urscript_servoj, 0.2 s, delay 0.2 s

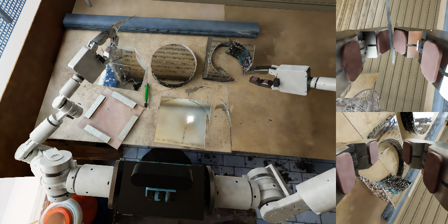R joints 50 53 -76 -63 12 -61 11, 623 -458 198, 44 63 -64, 40 50 77, 51. L joints 52 37 -48 -111 1 14 17, 710 314 359, 86 -49 11, 3 -18 -98, 15. Camera 68 -9 1088, 31 2 -95, 8 -100 1
servoj([0.8673, 0.9334, -1.3289, -1.0952, 0.2159, -1.0656, 0.1946]) # right
rq_move(127) # right
servoj([0.9126, 0.6497, -0.8444, -1.9456, 0.0205, 0.2456, 0.2992]) # left
rq_move(216) # left

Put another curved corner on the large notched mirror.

rq_move(128) # right
servoj([0.6345, 0.7590, -0.5453, -1.9452, -0.1368, 0.5589, 0.2060]) # left
rq_move(217) # left
